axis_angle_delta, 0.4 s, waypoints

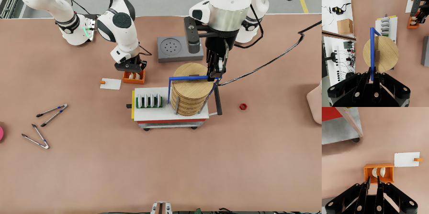R 296 -129 83, 0 0 -100, -12 -99 0, 27. L 537 177 429, 28 2 -96, -96 -3 -29, 13. Camera 829 27 933, -35 -2 -94, 0 100 -2

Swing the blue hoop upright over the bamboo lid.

right position: 0.0 0.0 0.0; gripper: 2.7
left position: -1.1 -0.4 -0.1; rotation: -0.33 0.92 -0.23 1.9; gripper: 0.0
